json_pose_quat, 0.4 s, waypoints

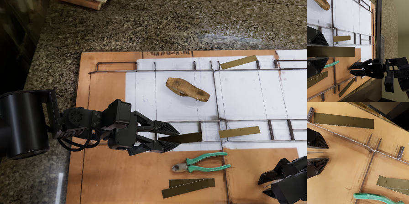R 251 -305 31, -13 23 -96, 87 49 0, 19. L 322 -24 155, 8 -88 -47, -100 -9 0, 23. Camera 170 6 776, 37 5 -93, 12 -99 0
{"right": {"position": [0.251, -0.305, 0.031], "rotation": [0.114, -0.500, -0.856, -0.069], "gripper": 0.019}, "left": {"position": [0.322, -0.024, 0.155], "rotation": [0.349, 0.630, -0.579, 0.382], "gripper": 0.023}}

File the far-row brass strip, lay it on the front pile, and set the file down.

{"right": {"position": [0.251, -0.306, 0.031], "rotation": [0.115, -0.502, -0.855, -0.067], "gripper": 0.015}, "left": {"rotation": [0.348, 0.630, -0.579, 0.382], "gripper": 0.000}}
